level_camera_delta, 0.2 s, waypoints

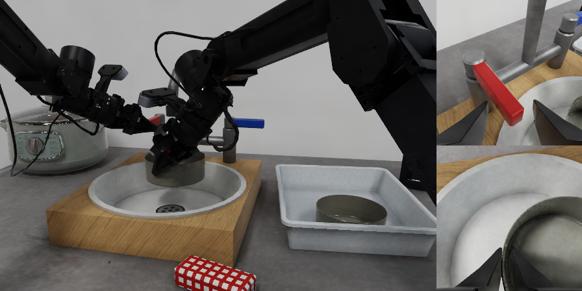R -106 211 622, -57 79 23, 39 2 92, 8. L -153 163 763, 68 45 58, 66 -2 -75, 40. Camera 311, 0 26 97, 100 0 0

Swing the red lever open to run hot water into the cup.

R500500500500500500492 L498497502502499501501
